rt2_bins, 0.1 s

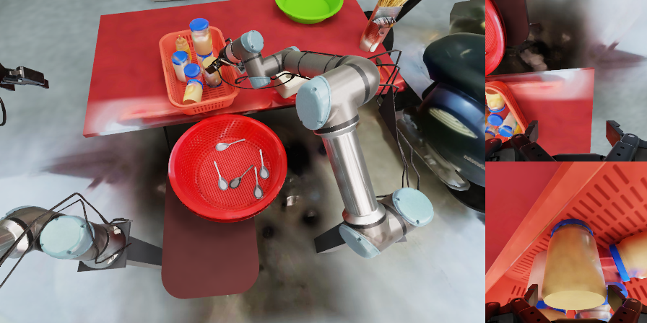R 740 74 117, 46 54 -70, -77 64 0, 88. L 377 552 417, 47 -1 -88, 1 100 -1, 88. Camera -154 3 928, 44 -2 -90, -8 -100 -1

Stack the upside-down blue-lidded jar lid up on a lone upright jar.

0 129 129 126 128 128 128 0 128 128 128 128 128 128 0
